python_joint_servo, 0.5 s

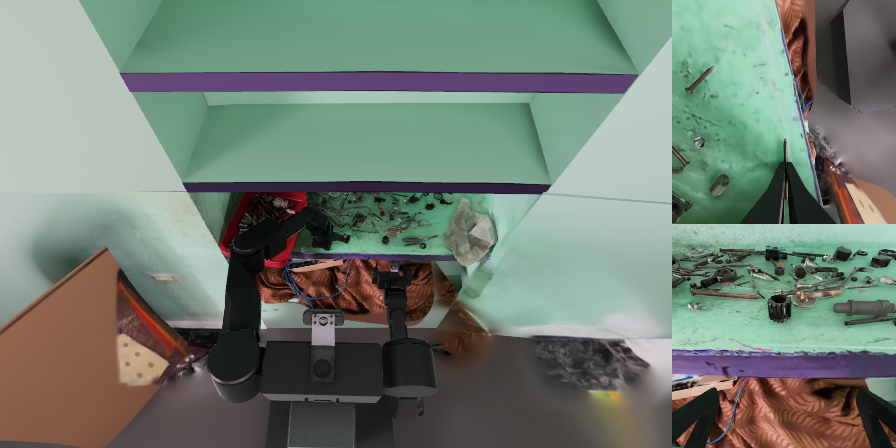R joints 4 6 0 -106 -6 -1 32, 444 -230 12, 94 1 -34, 1 -100 0, 99. L joints 75 -8 -94 47 57 -58 -52, 527 17 8, -2 -13 -99, -98 21 -1, 2. Camera -166 -35 1258, 54 1 -84, 1 -100 0
right.servo_j([0.067, 0.098, -0.002, -1.846, -0.102, -0.012, 0.555])
right.gripper.move(0.099)
left.servo_j([1.306, -0.146, -1.646, 0.813, 0.991, -1.016, -0.914])
left.gripper.move(0.002)

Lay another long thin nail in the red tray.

right.gripper.move(0.100)
left.servo_j([1.335, -0.167, -1.638, 0.859, 1.059, -1.019, -0.979])
left.gripper.move(0.000)
